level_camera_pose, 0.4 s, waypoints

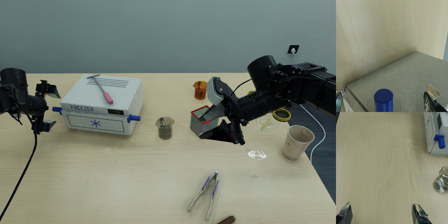R 90 403 416, -83 56 5, 6 0 100, 61. L -391 520 624, 12 71 69, 12 -70 70, 81. Camera 605, 0 65 76, 100 0 0
R523601354417556505506500600061 L402630406512571569512430570081

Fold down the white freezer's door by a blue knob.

R522601354417555505506500600062 L402630406511571569511430570041
